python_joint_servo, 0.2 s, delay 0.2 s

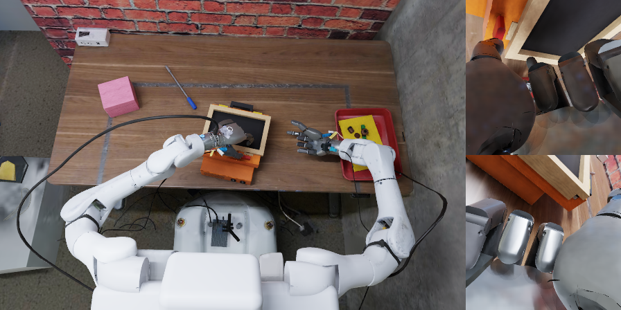R joints -43 -63 -15 -86 91 -61 2, 533 -249 127, 36 93 -1, 1 0 100, 91, tips -33 -105 249, -33 -214 250, -3 -137 150, 18 -140 143, 34 -152 127. L joints 26 48 52 -129 35 12 -25, 437 -69 168, -5 -29 -96, 87 -49 10, 36, tips -48 143 239, -46 187 238, -19 146 142, 0 150 132, 19 159 122. Camera 29 -29 1306, 32 0 -95, 3 -100 1
right.servo_j([-0.754, -1.097, -0.267, -1.503, 1.580, -1.057, 0.040])
right.gripper.move(0.091)
right.move_thumb(-0.033, -0.105, 0.249)
right.move_index(-0.033, -0.214, 0.250)
right.move_middle(-0.003, -0.137, 0.150)
right.move_ring(0.018, -0.140, 0.143)
right.move_little(0.034, -0.152, 0.127)
left.servo_j([0.457, 0.843, 0.904, -2.243, 0.609, 0.213, -0.434])
left.gripper.move(0.036)
left.move_thumb(-0.048, 0.143, 0.239)
left.move_index(-0.046, 0.187, 0.238)
left.move_middle(-0.019, 0.146, 0.142)
left.move_ring(0.000, 0.150, 0.132)
left.move_little(0.019, 0.159, 0.122)

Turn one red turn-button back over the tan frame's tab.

right.gripper.move(0.094)
right.move_thumb(-0.033, -0.106, 0.249)
right.move_index(-0.033, -0.213, 0.250)
left.servo_j([0.328, 0.826, 0.977, -2.125, 0.652, -0.101, -0.415])
left.gripper.move(0.040)
left.move_thumb(-0.047, 0.143, 0.238)
